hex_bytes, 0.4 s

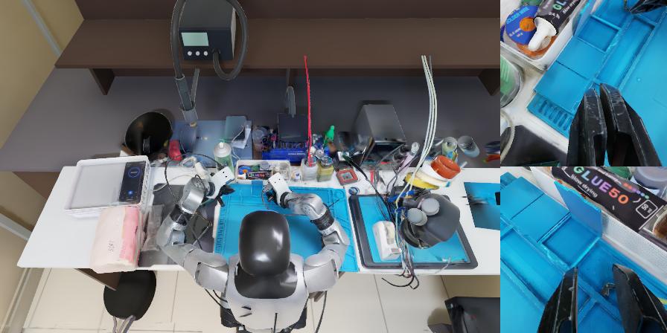R 58 944 543, -49 61 62, 79 0 62, 24. L -80 904 525, 62 70 35, 50 0 -87, 0. Camera 982, -1 82 57, 100 2 0

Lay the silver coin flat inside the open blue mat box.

70F9B771D9367F5728B15800800800800800800FFF
